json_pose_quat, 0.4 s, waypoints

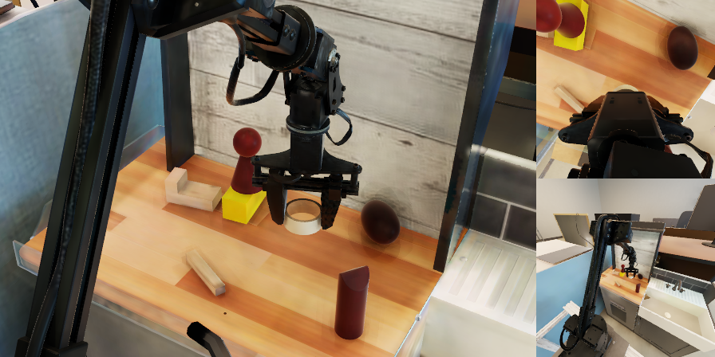R 370 64 73, -2 0 -100, 43 -90 -1, 38. Camera -116 -214 521, 67 44 -59, 55 -84 0
{"arm": {"position": [0.370, 0.064, 0.073], "rotation": [0.001, -0.975, -0.221, 0.011], "gripper": 0.038}}

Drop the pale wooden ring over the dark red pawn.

{"arm": {"position": [0.407, 0.143, 0.134], "rotation": [0.001, -0.961, -0.277, 0.001], "gripper": 0.027}}
